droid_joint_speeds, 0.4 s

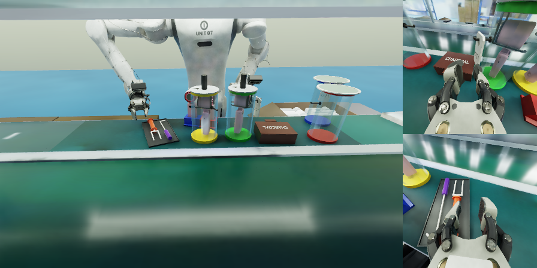R joints -36 4 -35 -121 -28 23 -49, 253 -303 80, 88 36 -32, 39 -92 3, 41. L joints -39 70 113 -117 67 33 45, 215 251 119, 98 20 -3, 20 -98 7, 22. Camera 1059 6 441, -87 -2 -50, -2 100 -1

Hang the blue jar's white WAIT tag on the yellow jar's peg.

[0.00, 0.00, 0.00, 0.00, 0.00, 0.00, 0.00, 0.65, 0.74, -0.35, -0.85, -0.41, -1.29, -0.99, -0.05, 0.59]
